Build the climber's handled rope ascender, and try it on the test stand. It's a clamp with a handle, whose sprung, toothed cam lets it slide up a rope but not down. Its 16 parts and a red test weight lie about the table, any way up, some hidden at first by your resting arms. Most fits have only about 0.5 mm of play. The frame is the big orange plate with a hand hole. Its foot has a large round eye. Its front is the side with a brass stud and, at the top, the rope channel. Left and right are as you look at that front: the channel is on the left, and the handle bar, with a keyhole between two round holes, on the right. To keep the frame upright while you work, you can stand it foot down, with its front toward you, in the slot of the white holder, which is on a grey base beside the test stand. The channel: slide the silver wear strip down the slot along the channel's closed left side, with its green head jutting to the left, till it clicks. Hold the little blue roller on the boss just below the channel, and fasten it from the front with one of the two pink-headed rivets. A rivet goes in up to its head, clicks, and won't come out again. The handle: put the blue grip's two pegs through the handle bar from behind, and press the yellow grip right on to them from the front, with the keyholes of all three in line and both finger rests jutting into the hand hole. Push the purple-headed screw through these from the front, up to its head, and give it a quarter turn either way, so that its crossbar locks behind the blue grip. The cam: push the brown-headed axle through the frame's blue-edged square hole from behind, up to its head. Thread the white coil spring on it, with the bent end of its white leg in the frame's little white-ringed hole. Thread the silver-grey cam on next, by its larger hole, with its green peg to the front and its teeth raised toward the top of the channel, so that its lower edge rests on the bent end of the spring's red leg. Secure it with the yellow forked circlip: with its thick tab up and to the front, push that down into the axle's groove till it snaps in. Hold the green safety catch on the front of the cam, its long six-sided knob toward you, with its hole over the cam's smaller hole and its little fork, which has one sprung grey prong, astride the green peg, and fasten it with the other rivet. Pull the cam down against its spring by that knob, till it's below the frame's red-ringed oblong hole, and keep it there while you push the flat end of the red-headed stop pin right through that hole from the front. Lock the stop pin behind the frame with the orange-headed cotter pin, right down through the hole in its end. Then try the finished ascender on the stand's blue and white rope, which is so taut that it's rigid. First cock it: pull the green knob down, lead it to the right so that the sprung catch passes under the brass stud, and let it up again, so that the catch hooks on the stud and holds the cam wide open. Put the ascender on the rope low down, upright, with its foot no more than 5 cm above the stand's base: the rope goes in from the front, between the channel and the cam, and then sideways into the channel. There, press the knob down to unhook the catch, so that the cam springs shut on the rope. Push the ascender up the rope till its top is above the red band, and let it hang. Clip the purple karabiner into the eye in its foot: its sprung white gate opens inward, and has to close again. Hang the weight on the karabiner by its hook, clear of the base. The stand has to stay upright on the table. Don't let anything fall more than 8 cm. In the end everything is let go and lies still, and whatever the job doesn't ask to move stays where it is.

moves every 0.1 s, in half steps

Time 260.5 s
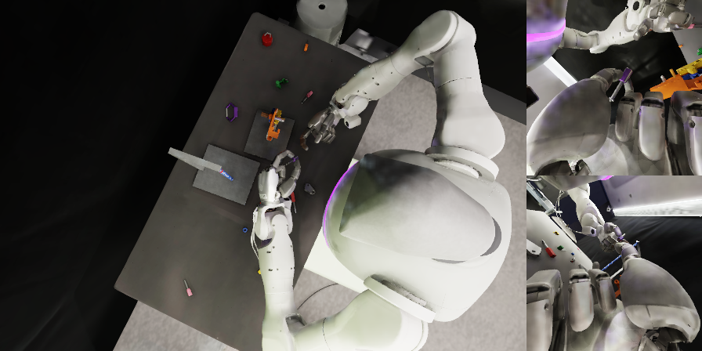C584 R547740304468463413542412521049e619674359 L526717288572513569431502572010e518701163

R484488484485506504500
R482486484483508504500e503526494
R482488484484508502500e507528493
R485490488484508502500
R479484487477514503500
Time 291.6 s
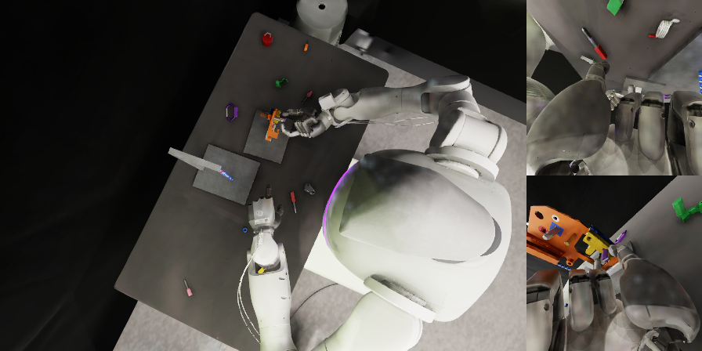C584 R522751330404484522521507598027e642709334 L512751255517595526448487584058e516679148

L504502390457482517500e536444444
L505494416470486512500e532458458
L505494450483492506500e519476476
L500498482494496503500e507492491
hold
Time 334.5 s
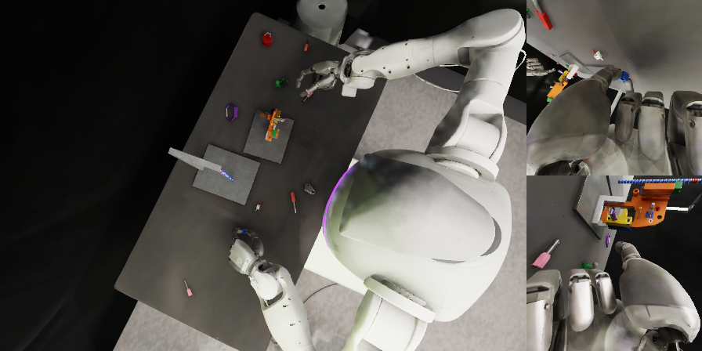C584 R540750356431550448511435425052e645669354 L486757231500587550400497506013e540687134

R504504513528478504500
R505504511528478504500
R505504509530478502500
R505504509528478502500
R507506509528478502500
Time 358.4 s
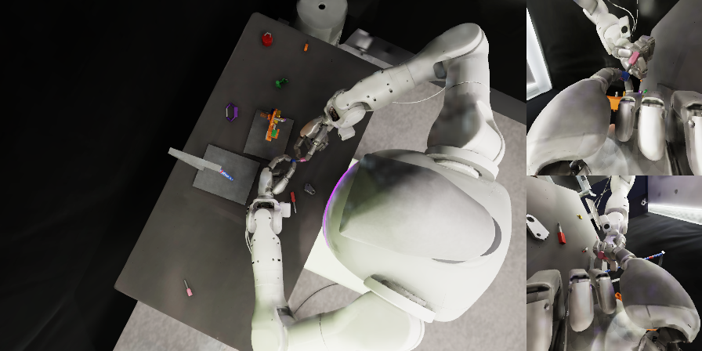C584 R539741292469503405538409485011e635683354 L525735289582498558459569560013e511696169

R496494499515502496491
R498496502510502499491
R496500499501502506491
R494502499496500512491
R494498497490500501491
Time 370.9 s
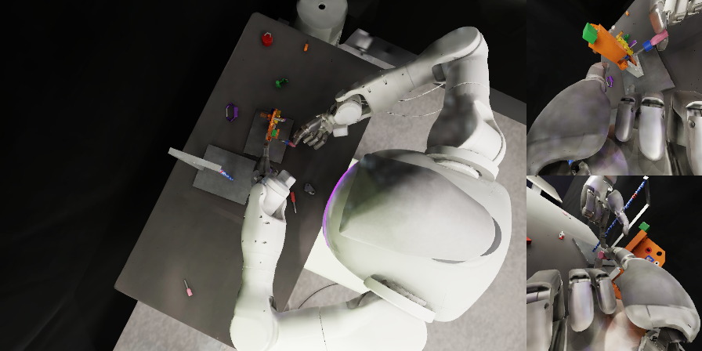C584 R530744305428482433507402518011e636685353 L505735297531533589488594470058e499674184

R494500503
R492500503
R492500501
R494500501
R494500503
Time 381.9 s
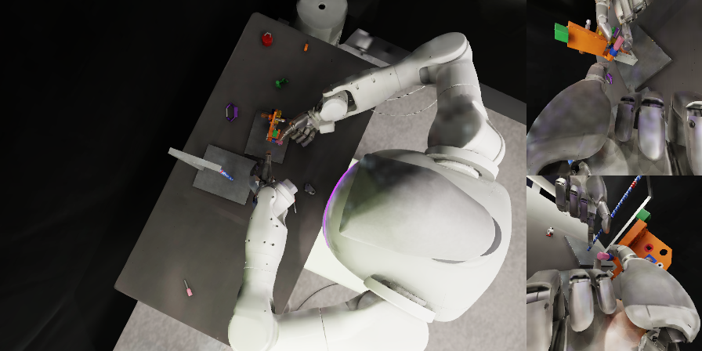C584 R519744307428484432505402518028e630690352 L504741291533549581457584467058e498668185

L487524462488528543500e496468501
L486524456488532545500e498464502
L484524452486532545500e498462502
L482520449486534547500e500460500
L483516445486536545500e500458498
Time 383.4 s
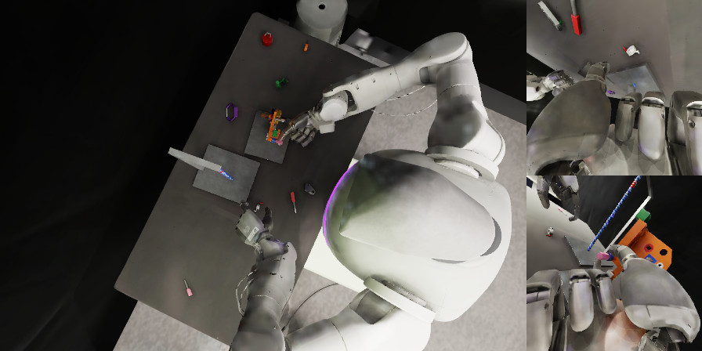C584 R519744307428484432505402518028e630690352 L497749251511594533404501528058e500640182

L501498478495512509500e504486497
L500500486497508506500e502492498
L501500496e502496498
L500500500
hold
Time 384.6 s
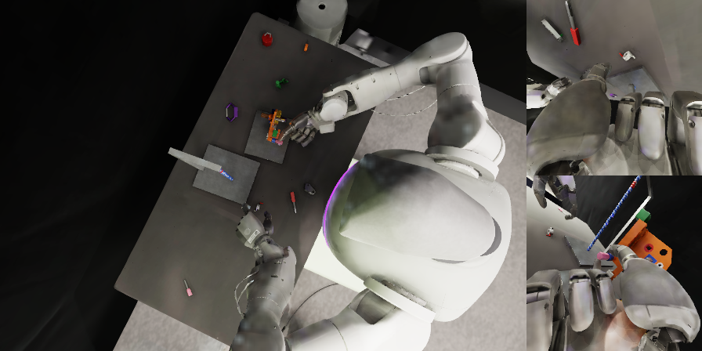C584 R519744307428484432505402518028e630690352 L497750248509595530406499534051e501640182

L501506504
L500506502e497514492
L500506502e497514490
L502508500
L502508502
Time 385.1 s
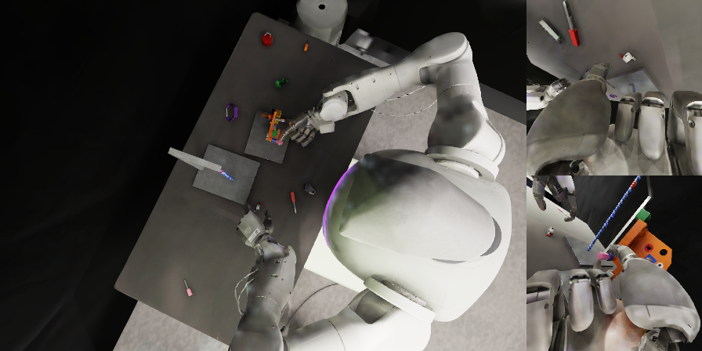C584 R519744307428484432505402518028e630690352 L497752248509595530406499534051e500642182

L502506502
L502506502
L500506502
hold
Le499506492
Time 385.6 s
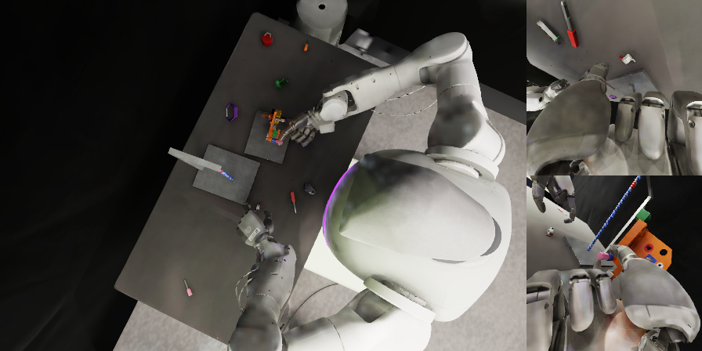C584 R519744307428484432505402518028e630690352 L498753249509595530406499534051e500643182

Le501506492
hold
hold
hold
L502510502500498500474
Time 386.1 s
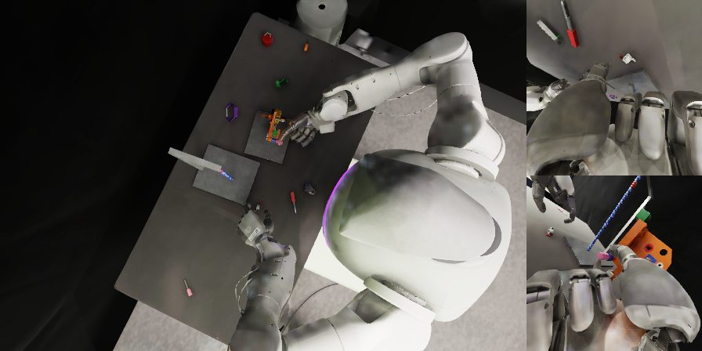C584 R519744307428484432505402518028e630690352 L498754249509595530406499534042e499644182

L501520504500498500474
L503522506500500500493
L503518506
L502512502
L502512502
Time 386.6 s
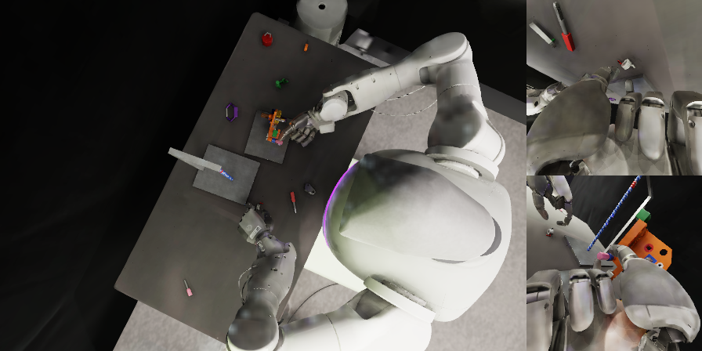C584 R519744307428484432505402518028e630690352 L498759250509595530406499533023e498648184

L501514504
L501512504e499518494
L502512502e499518490
L502512500
L502510502
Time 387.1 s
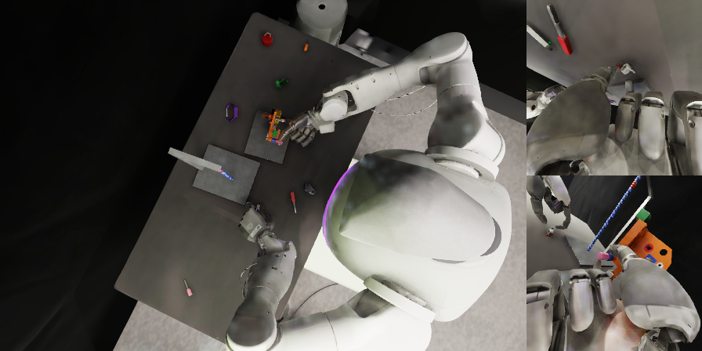C584 R519744307428484432505402518028e630690352 L498762251509595530406499533023e498652184

L500504502
L500504502
L500506502
L502508502
L502506502e499512490
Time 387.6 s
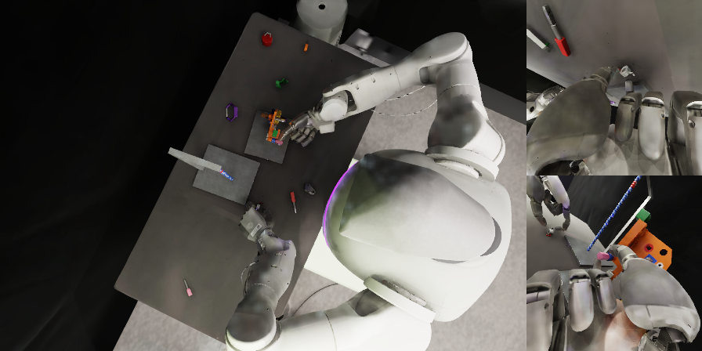C584 R519744307428484432505402518028e630690352 L499763251509595530406499533023e497654185

L500506502e500512488
L500508500
L502504500
L500504502
L500506502
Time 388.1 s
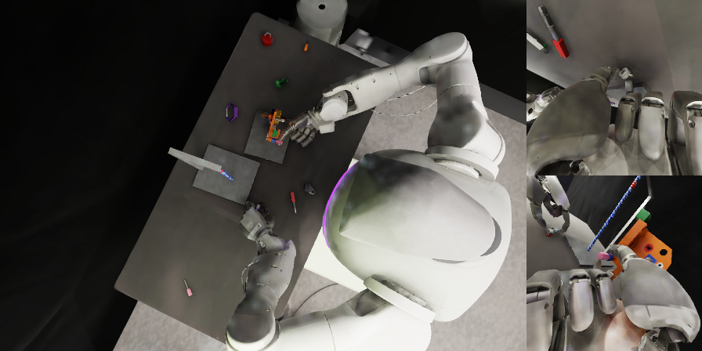C584 R519744307428484432505402518028e630690352 L498765251509595530406499533023e497656184

L502506502
L502506502
L500508502e501512492
L500506500e502510488
hold
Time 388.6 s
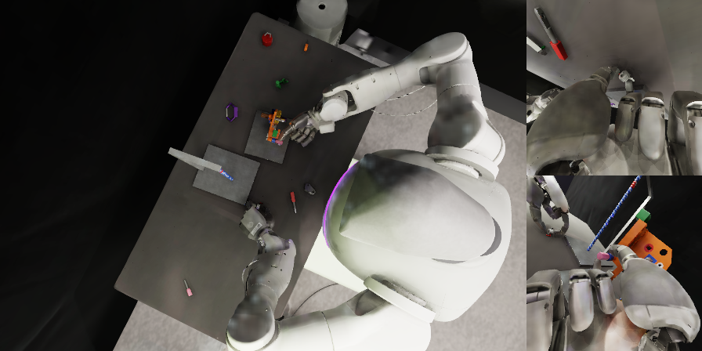C584 R519744307428484432505402518028e630690352 L499767252509595530406499533023e497658184

hold
hold
hold
L500500500498500500476
L500500500498500500476
L500498502500500500494
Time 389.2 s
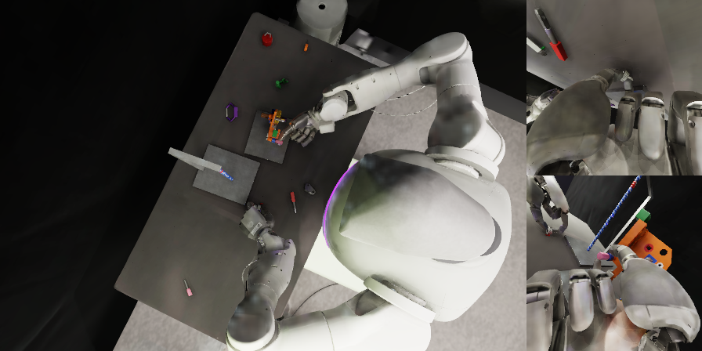C584 R519744307428484432505402518028e630690352 L499767252509595529406499533007e497658184

L500498502500500500494
L500500500500500500494
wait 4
L500478500
L500454500
L496446501
L498448502
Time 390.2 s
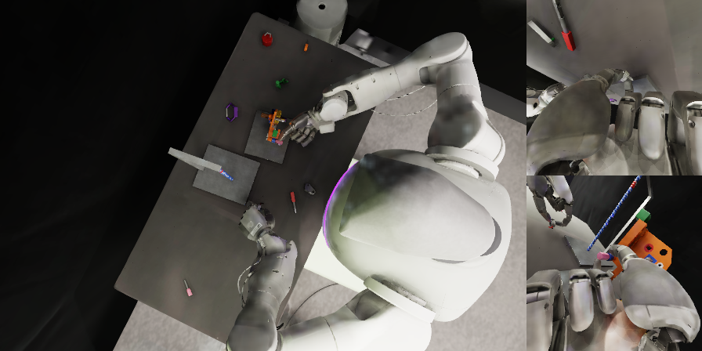C584 R519744307428484432505402518028e630690352 L499758252509595529406499534007e498652180

L498470500
L498492500
L500500500
hold
L506498501501486490494
L512494504501474480494
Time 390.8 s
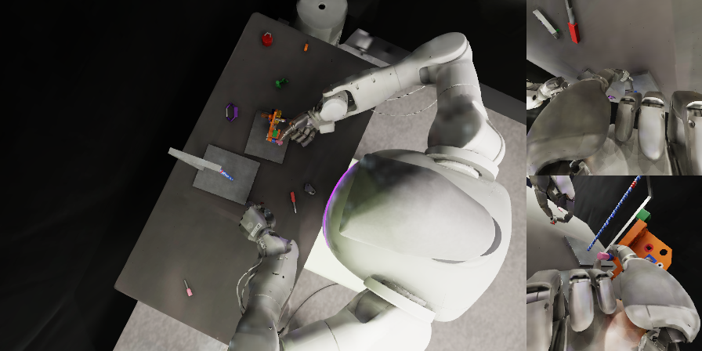C584 R519744307428484432505402518028e630690352 L500755252512595530404504526007e499650178

L513494506499472478494
L513494506499472480494e499494510
L513494506499472480494e498488518
L513492508501472480494
L513494508501472478494
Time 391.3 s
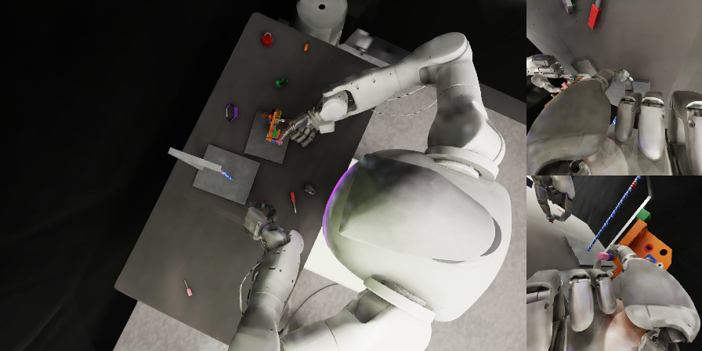C584 R519744307428484432505402518028e630690352 L503753254522591535403524500007e499650178

L514494504499470478494e499494510
L514494504499472480494e498486518
L511492508501474480494
L513492508501472478494
L515494506499470478494e499496508
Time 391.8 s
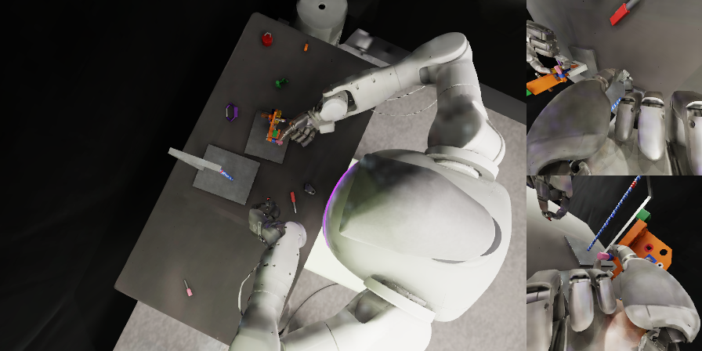C584 R519744307428484432505402518028e630690352 L506752255531586541414544474007e499650178

L513494506499472480494e498490514
L511492508501472480494
L513494506501472478494
L513494506499472478494e499498504
L511494506499470480494e498492512
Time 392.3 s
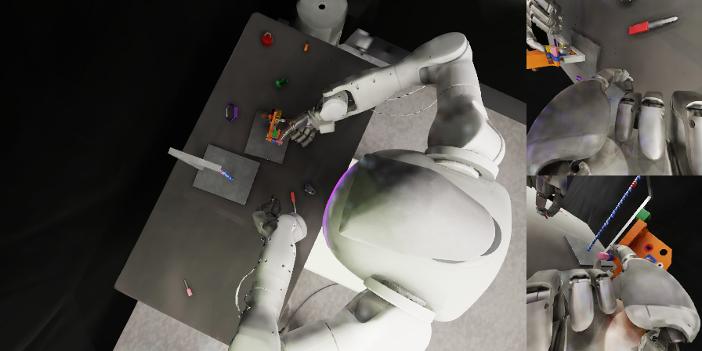C584 R519744307428484432505402518028e630690352 L509751256535580549433558454007e499650179

L511492508501472480494
L513494506501472480494
L512496504499472480494e500500502
L508496503500484488494e498486512
L505494505501488490494
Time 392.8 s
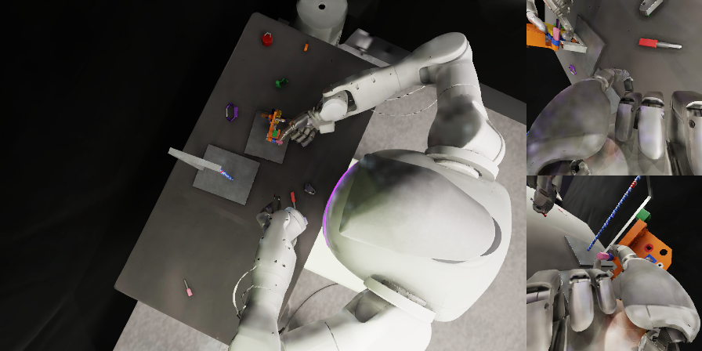C584 R519744307428484432505402518028e630690352 L512749257536573558457568440007e499650179

L509496505500482486494
L508498503500482486494
L508496503500482488494e499490508
L508496503500482488494e500482514
L505496505499486490494
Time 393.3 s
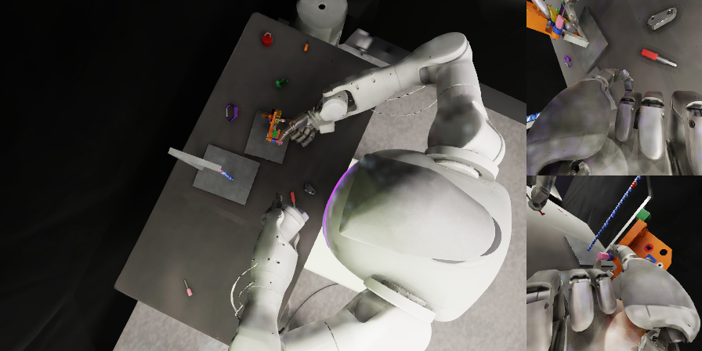C584 R519744307428484432505402518028e630690352 L515748258534569563477572434007e499650179

L504496503499488492494
L504498501499488492494
L506498503501488490494e501486510
L508498503501488490494e500480514
L503496504499488492494
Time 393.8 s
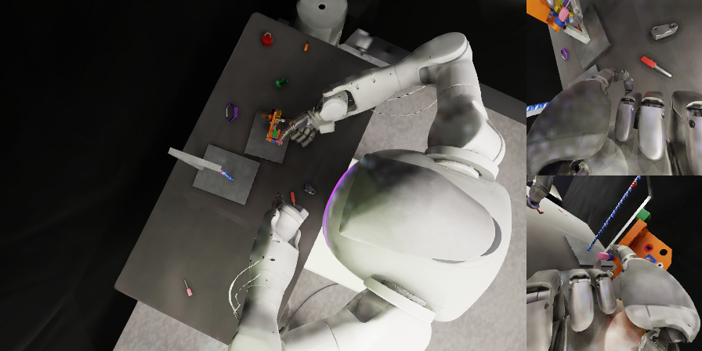C584 R519744307428484432505402518028e630690352 L516748259533566567490573433007e499649180

L504496503499490492494
L504496503501490492494
L506498503499488492494e500484512
L506498503499488492494e500478518
L503496504501488492494
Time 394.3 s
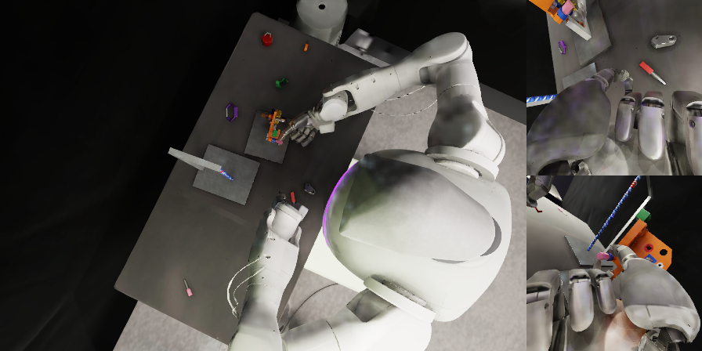C584 R519744307428484432505402518028e630690352 L517747259531564570503573432007e499647181

L504498503501490492494
L502498500501496496494e501486510
Le500484514
hold
hold
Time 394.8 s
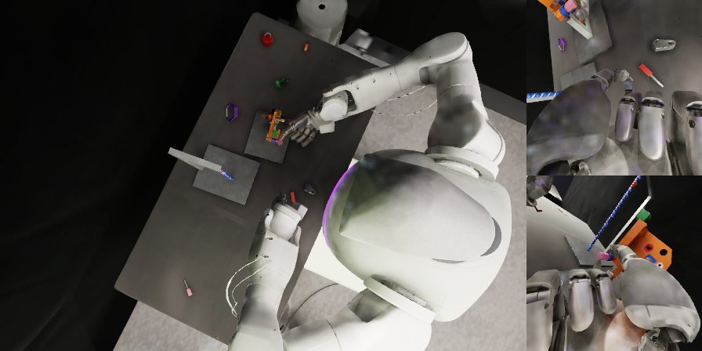C584 R519744307428484432505402518028e630690352 L518747259530563571508573432007e499646182

hold
R508502501
R516502504
R517502506
R514502504
R512502504
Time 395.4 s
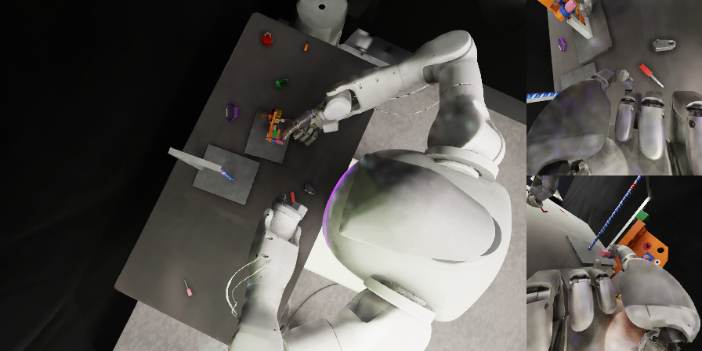C584 R523744308428484432505402518028e632688353 L518747259530563572508573432007e499646182

R512500504
R510500503
R508502503
R508502503
R508500501
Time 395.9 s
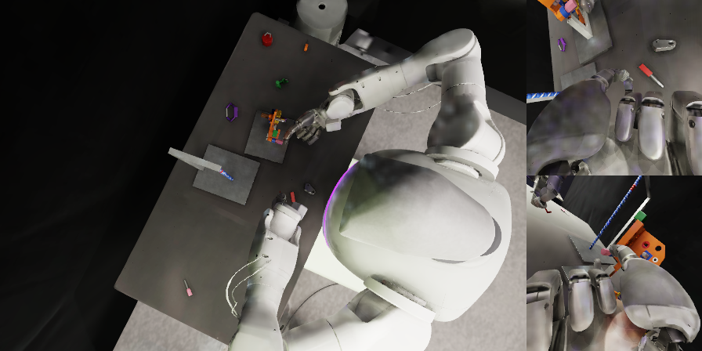C584 R525744309429484432505402518028e633687353 L518747259530563572508573432007e499646182

R508500501
R508500503
R508500503
R508502501
R508502501
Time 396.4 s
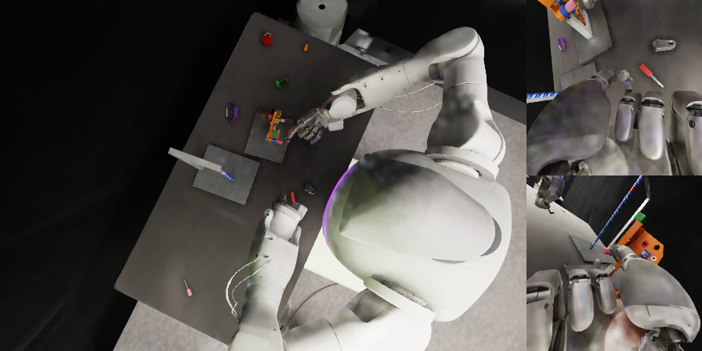C584 R527744309428484432505402518028e634686353 L518747259530563572508573432007e499646182

R508500503
R506500503
R506502503
R508502501
R508500501
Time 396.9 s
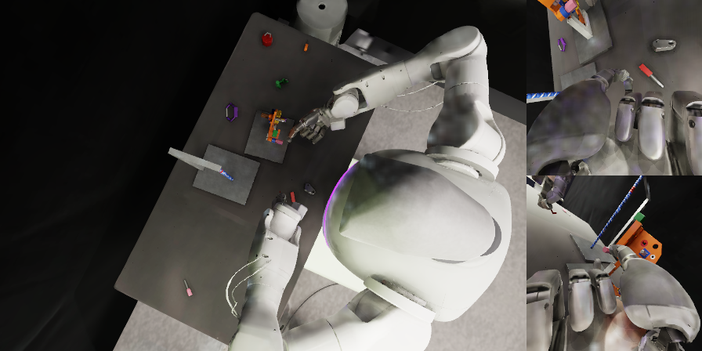C584 R529745310428484432505402518028e635684353 L518747259530563572508573432007e499646182

hold
hold
hold
hold
R515490494509490505522
R528478486521480513522
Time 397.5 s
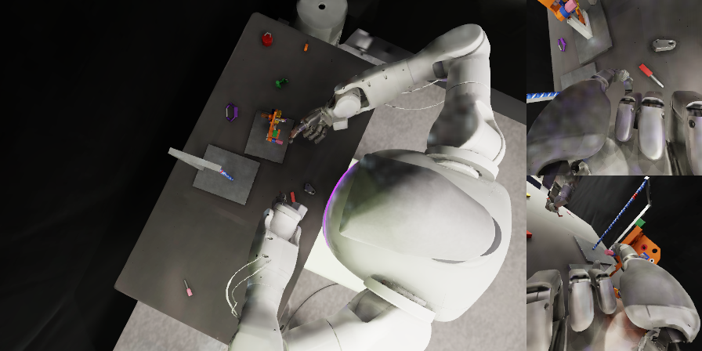C584 R530744309431485429506401515039e636683354 L518747259530563572508573432007e499646182

R528476486522476513511
R526480485522476513500
R524482485522476513500
R520480486522476513500
R518482486522476513500
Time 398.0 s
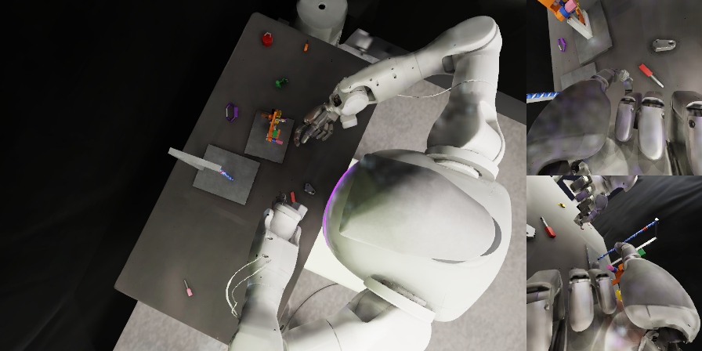C584 R538738305453496412519402494048e639677355 L518747259530563572508573432007e499646182

R518482486522476513500
R516484488522476513500
R514484488522476513500
R512484487524476513500
R510486487524476513500
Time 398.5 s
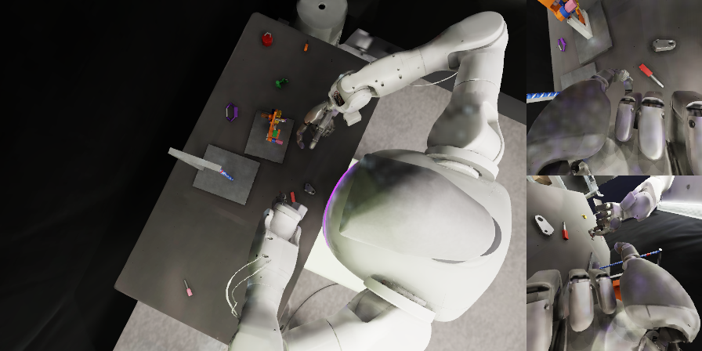C584 R542734302474512404534408479048e639673355 L518747259530563572508573432007e499646182

R508488487522476513500
R508488487522476513500
R506488487522476513500
R504490488523476511500
R500490488522476513500
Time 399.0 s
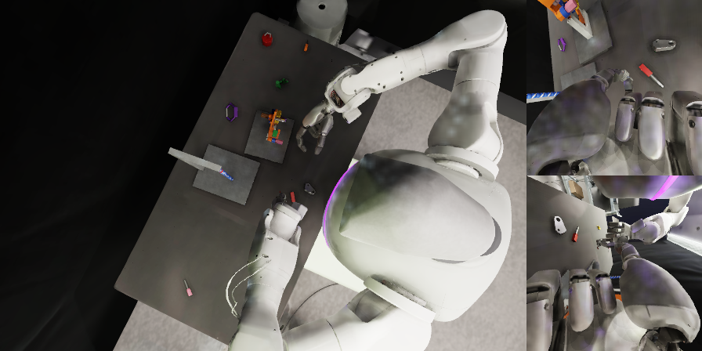C584 R544732299494531405550419470048e638673356 L518747259530563572508573432007e499646182

R500490488522476513500
R498492488522476513500
R496492487522476513500
R494492487522476513500
R492494487522476513500
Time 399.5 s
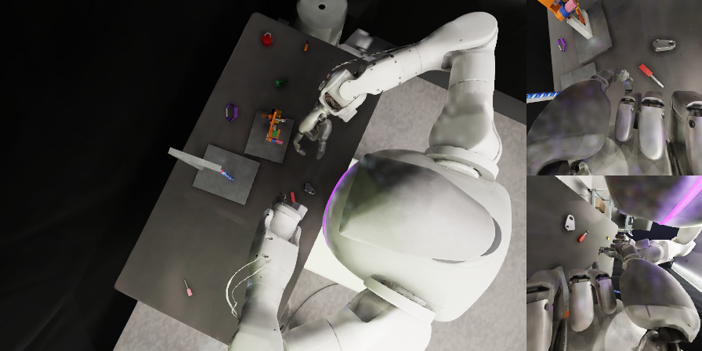C584 R543730296510551414567433468048e634676356 L518747259530563572508573432007e499646182

R491496489522476513500
R489496489522476515500
R485496488522476515500
R485496488522476513500
R483498488522476513500
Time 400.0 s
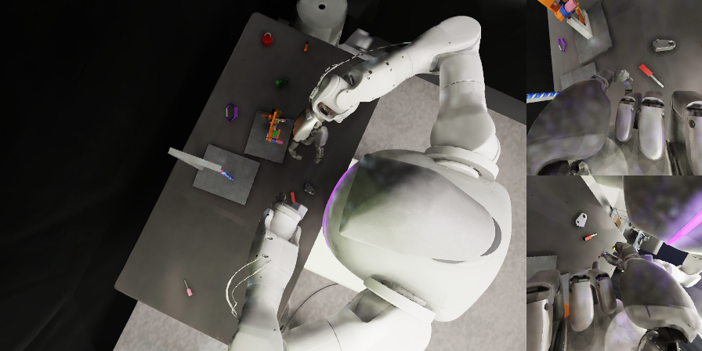C584 R540729293520568429580447472048e627680357 L518747259530563572508573432007e499646182

R481500487522476513500
R481500489522476513500
R479500489524476513500
R477502489522476513500
R475502489522476513500e452498500
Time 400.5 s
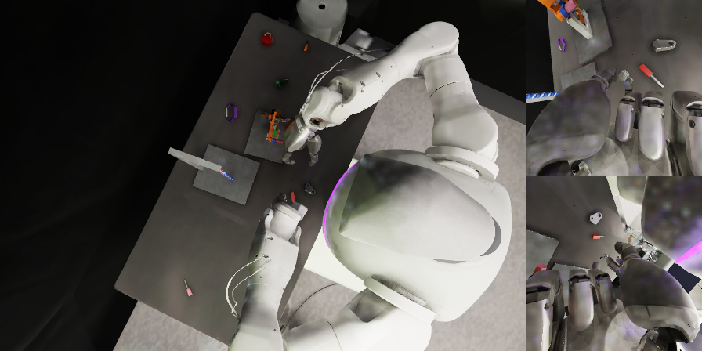C584 R535729291524584451591463482048e616684356 L518747259530563572508573432007e499646182

R473504488521476513500e452494500
R473504492519478513500
R481504493513486508500
R483506488507492505500
R484508482506494503500
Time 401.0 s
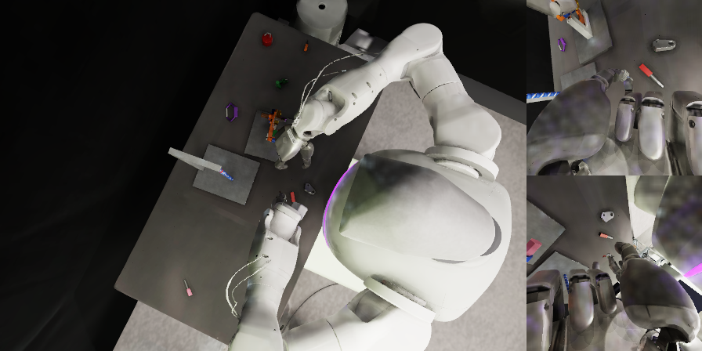C584 R528731288523592469596474493048e606684355 L518747259530563572508573432007e499646182

R485508480506494503500e468492496
R488506486e476486501
R490506485
R489508478
R487508476
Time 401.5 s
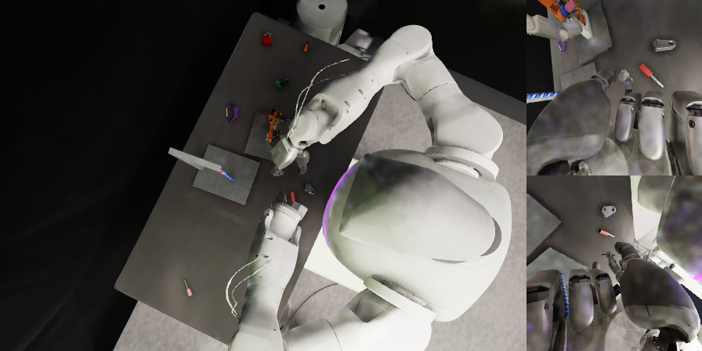C584 R525733284523593471597475494048e600684354 L518747259530563572508573432007e499646182

R489510476
R489510476e476496495
R489510476e474492495
R489508478
R489508478
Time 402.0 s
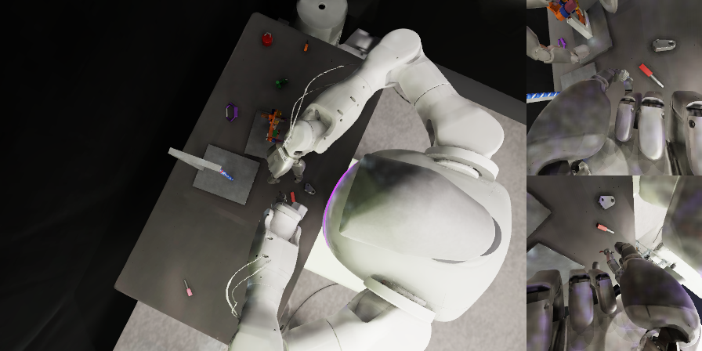C584 R522736277523593471597475494048e593685352 L518747259530563572508573432007e499646182

R494504487
R495504489
R492506485
R492506483
R492506485e484494496
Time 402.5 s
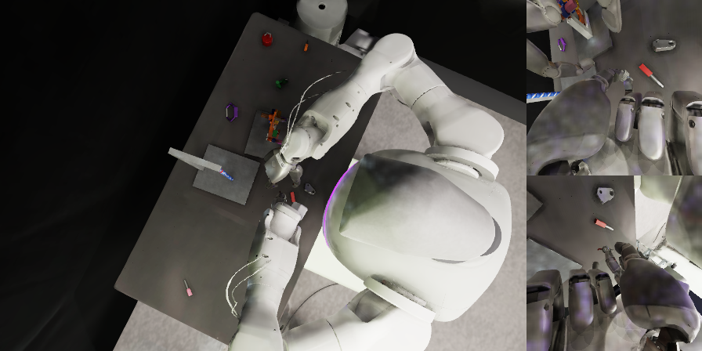C584 R520737273523593471597475494048e590687350 L518747259530563572508573432007e499646182

R492506487e484492496
R493504489
R495502491
R495502491
R495504491
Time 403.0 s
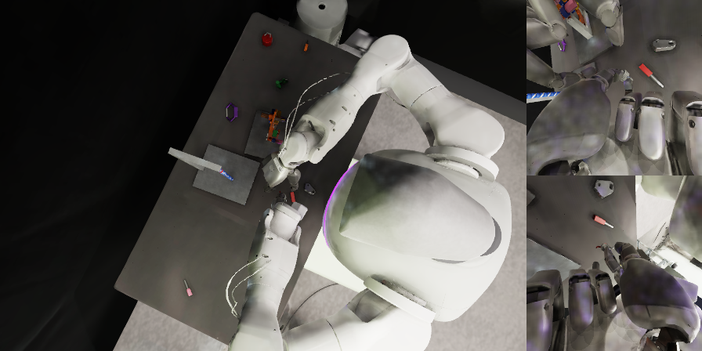C584 R519738271523593471597475494048e587686349 L518747259530563572508573432007e499646182

R497504492
R497502494
R495502493
R495504493e490488499
R497504494e490486501
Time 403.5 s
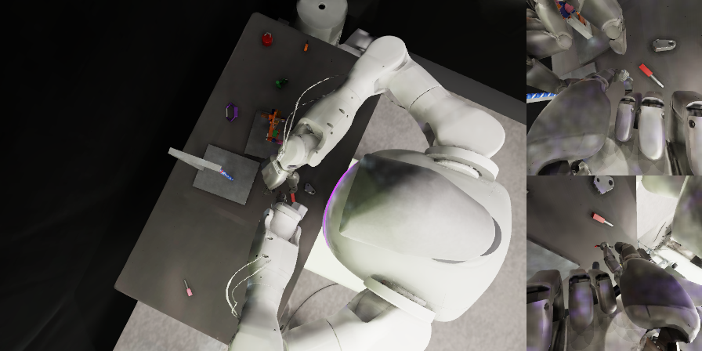C584 R518740269523593471597475494048e585686348 L518747259530563572508573432007e499646182

R497500494
R497500494
R495502493
R495502493
R497502494
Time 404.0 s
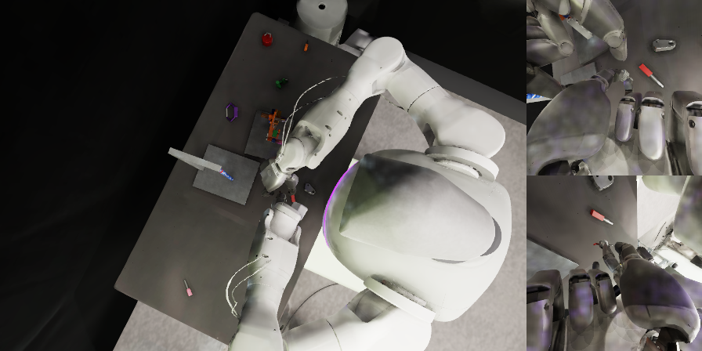C584 R518740267523593471597475494048e584685347 L518747259530563572508573432007e499646182

R497504494
R497504494
R496500497e492488501
R498500500e496488503
hold
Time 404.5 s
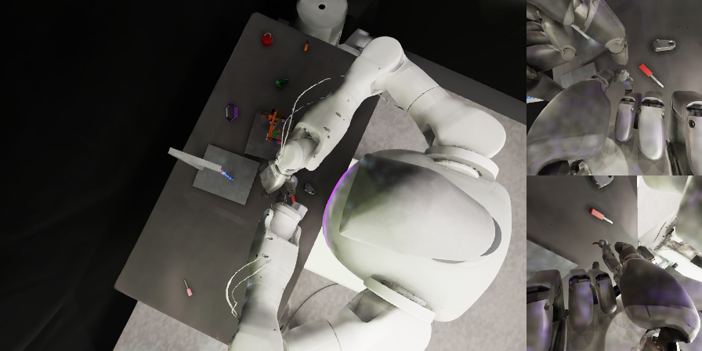C584 R517740266523593471597475494048e582684347 L518747259530563572508573432007e499646182

hold
hold
R503506496500500502486
R505514495500500502486
R505514495500500500495
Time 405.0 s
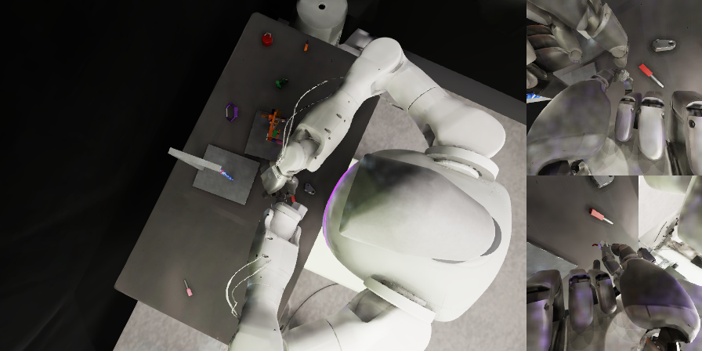C584 R518742266522593471597475494035e583685346 L518747259530563572508573432007e499646182

R505512495
R504512497500500502500
R503510496
R503508496
R503508496e496490501
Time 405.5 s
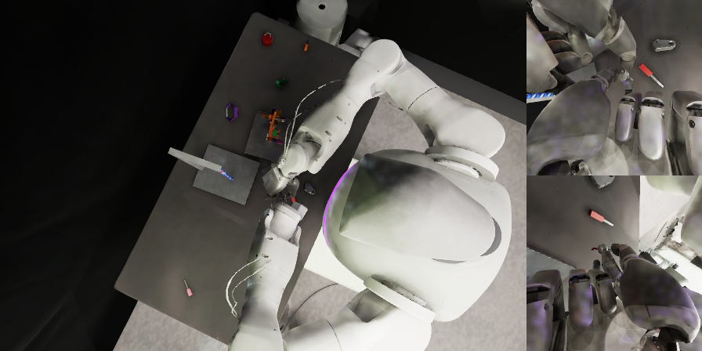C584 R519745265521593471597476494035e583686346 L518747259530563572508573432007e499646182

R502508498e494490501
R502506498
R502506498502500502500
R500506498
R500506498
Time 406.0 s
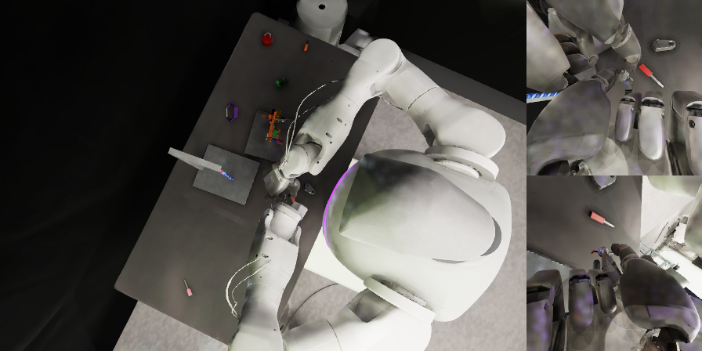C584 R519747264521594471597477494035e582686346 L518747259530563572508573432007e499646182

R502506498
R502506498
R500506498
R500506498
R500506498
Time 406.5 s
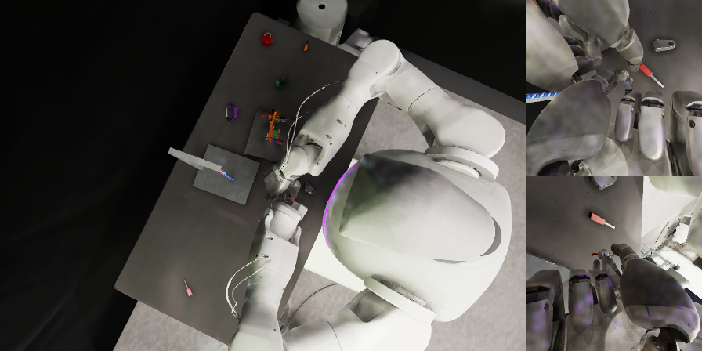C584 R520748264520594472597477494035e582686346 L518747259530563572508573432007e499646182

R501506496e494490501
R503506496e494490501
hold
hold
hold
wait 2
